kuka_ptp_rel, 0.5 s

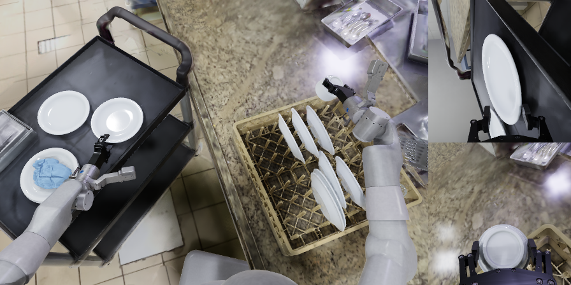R joints 70 23 -47 -46 75 36 -14, 786 -208 227, 86 20 -47, 7 -96 -28, 71. L joints -90 97 127 -95 0 3 13, 450 554 95, 91 11 -41, -40 -6 -91, 48. Camera 121 80 1026, 41 9 -91, 22 -98 0

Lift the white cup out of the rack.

R: PTP_REL {A1 -6.52, A2 2.33, A3 6.63, A4 -20.47, A5 25.05, A6 -12.32, A7 2.57}
R: GRIP(30.1)
L: GRIP(48.0)
